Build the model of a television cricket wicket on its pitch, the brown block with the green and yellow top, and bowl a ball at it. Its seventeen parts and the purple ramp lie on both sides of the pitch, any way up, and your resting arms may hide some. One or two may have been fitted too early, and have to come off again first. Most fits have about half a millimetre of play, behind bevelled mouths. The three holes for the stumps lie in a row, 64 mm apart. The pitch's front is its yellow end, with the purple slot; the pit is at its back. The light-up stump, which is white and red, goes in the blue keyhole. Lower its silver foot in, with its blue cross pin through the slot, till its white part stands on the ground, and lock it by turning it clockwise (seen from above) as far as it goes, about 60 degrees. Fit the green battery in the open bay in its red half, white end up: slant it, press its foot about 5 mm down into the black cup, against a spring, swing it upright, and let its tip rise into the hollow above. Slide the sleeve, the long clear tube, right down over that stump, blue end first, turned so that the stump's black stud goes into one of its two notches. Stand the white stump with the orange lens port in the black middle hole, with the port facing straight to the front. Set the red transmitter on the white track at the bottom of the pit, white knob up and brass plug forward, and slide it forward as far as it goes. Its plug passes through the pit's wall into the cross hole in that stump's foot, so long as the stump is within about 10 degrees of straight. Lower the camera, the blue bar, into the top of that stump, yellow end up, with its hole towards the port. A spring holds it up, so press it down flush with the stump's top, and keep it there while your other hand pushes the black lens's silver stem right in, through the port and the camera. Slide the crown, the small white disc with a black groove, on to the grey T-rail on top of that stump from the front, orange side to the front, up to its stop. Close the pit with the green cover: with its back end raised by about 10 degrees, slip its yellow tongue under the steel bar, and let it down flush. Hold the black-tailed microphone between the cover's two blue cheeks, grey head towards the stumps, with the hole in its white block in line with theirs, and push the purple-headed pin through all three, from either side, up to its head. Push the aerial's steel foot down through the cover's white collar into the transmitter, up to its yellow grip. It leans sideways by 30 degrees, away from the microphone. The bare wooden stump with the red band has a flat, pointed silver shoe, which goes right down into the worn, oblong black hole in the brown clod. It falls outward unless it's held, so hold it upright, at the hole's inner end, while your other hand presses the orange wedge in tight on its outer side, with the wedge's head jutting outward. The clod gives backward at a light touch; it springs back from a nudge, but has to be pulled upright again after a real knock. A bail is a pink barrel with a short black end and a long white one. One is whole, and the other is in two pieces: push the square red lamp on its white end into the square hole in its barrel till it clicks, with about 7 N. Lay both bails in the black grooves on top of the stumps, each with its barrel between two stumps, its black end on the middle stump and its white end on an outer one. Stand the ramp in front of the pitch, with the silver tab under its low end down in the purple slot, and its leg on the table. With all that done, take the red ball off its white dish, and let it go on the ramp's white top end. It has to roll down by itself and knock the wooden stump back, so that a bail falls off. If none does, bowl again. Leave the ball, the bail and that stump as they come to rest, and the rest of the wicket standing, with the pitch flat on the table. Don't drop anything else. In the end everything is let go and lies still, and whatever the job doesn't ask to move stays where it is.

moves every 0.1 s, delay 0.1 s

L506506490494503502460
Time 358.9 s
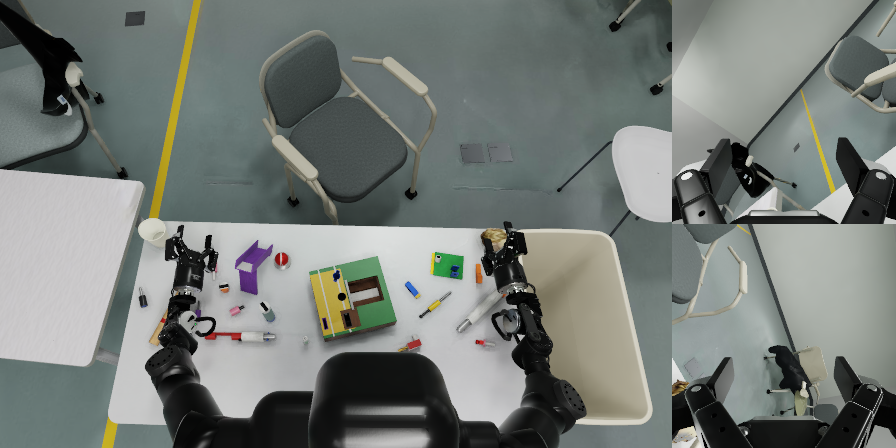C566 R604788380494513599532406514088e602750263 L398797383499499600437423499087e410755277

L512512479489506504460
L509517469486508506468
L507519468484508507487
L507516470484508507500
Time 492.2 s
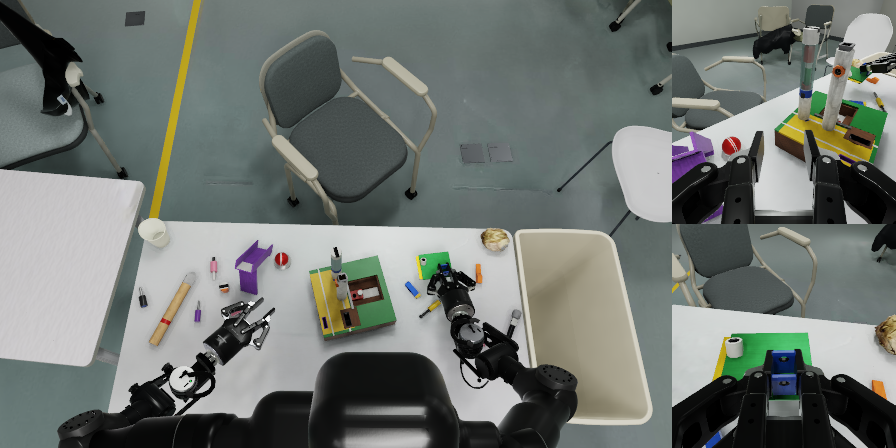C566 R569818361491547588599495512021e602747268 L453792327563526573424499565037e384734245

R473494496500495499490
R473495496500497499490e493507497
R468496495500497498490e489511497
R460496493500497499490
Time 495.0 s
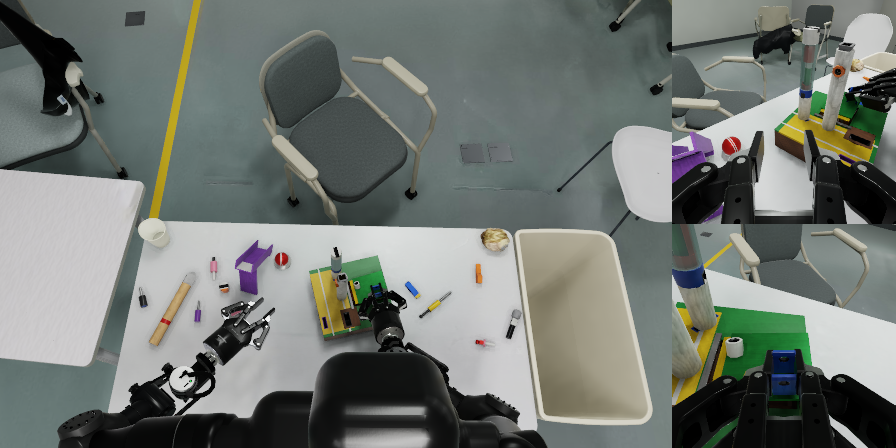C566 R524817346487549586596484524021e576764255 L453792327563526573424499565037e384734245

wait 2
R499505500499501501490
R499509500
R499506500
R499503500500501502490
R499503500e495502494
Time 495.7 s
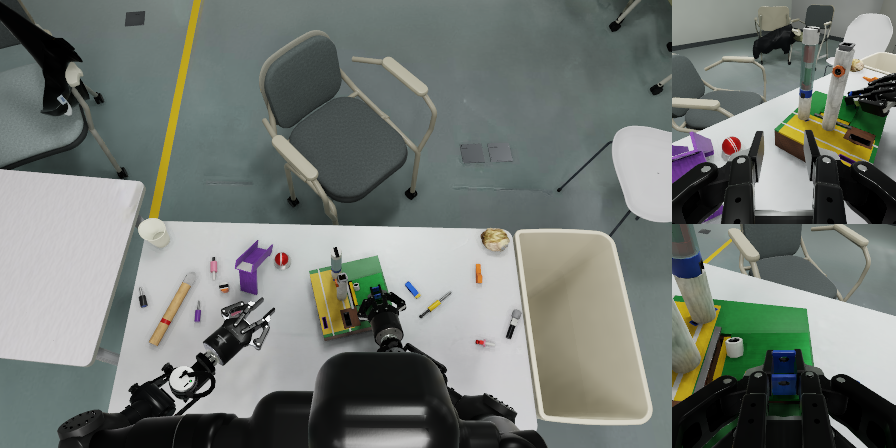C566 R524820346487550585596486523021e575764255 L453792327563526573424499565037e384734245

R500504500500500502490e495502493
R500506500499500502490
R498503500
R496502498
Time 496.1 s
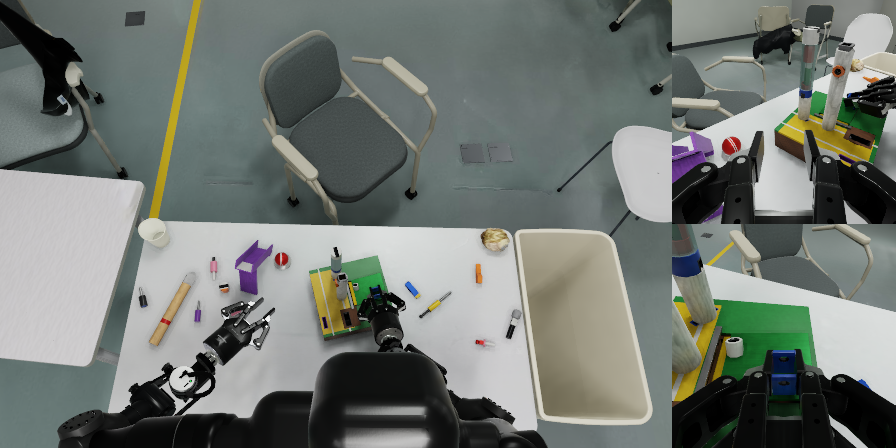C566 R524821346486550586597488522021e573765253 L453792327563526573424499565037e384734245

R494501498
R493501498
R494501498
R495501498
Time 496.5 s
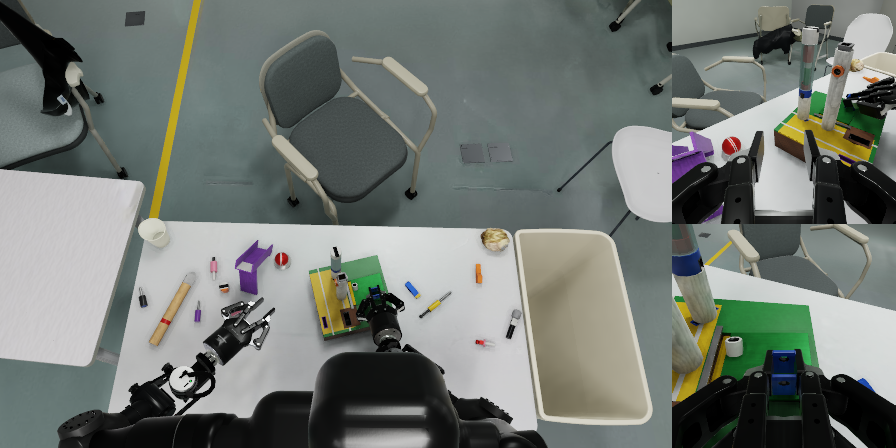C566 R523822346487550586597488522021e573765253 L453792327563526573424499565037e384734245

R497501499
R498501499
hold
hold
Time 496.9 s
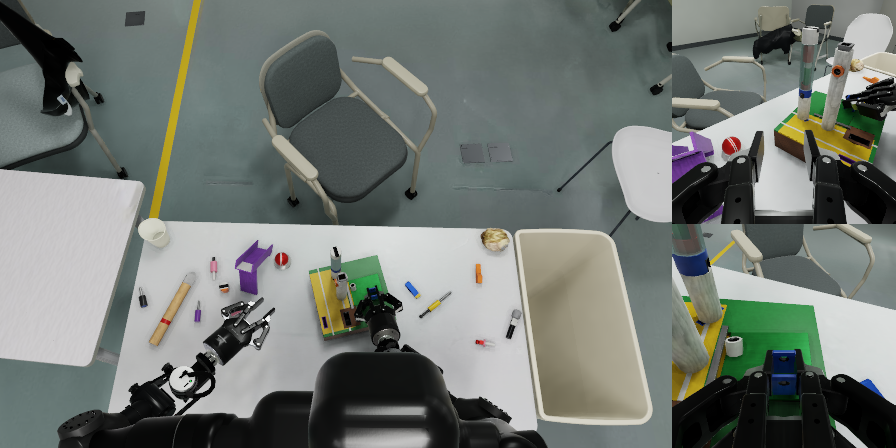C566 R521822346486550585597488523021e572765253 L453792327563526573424499565037e384734245

hold
R499502499500500502490
R499503499499500504490
R500503499499500504490
R501503499499500504490
R501504499499500504490
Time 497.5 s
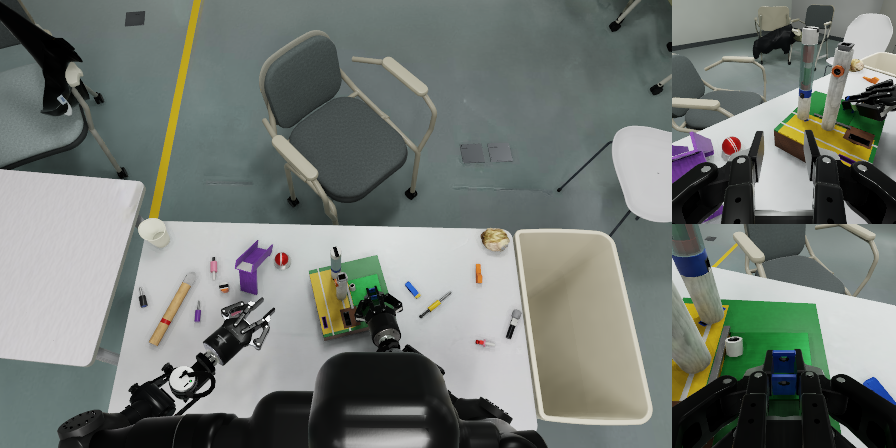C566 R521822346484550585597493523021e573765253 L453792327563526573424499565037e384734245

R501504499498500504490
R501504499498500503490
R502505498498500503490
R501504498
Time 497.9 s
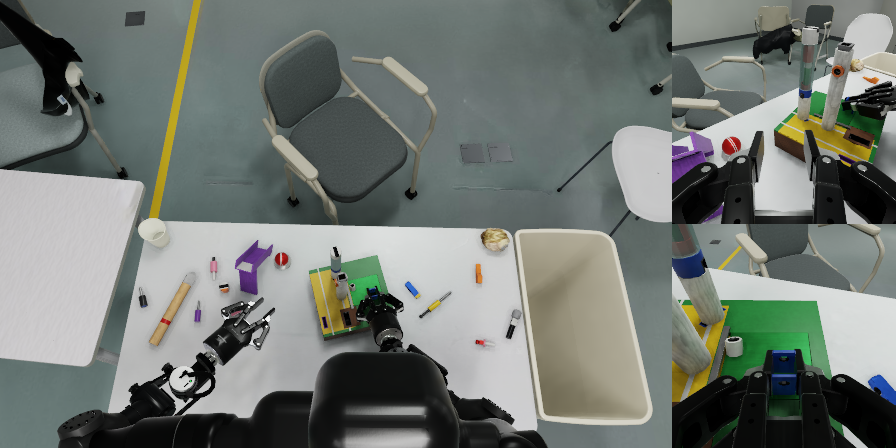C566 R522823346481550584597498523021e573765253 L453792327563526573424499565037e384734245

R501503498
R501502498
R501502498
R501502498
R501503498
R501503498
R501502499
R501502499
R501502499
R501502499
R501502499
R501502499
R500502499 L486507500495497502493
R500501500 L473515500490493503493
